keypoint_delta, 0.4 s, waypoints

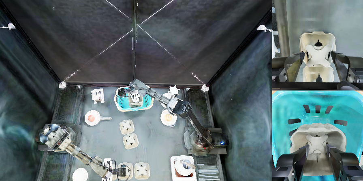R 19 1136 500, 3 100 -1, 13 -2 -99, 37. L -152 1207 10, 0 100 0, -4 0 100, 60. Camera 1254, 2 90 44, 100 -2 0

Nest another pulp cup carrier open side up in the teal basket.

R516443481473494502468502533 L501501503499501461497501538
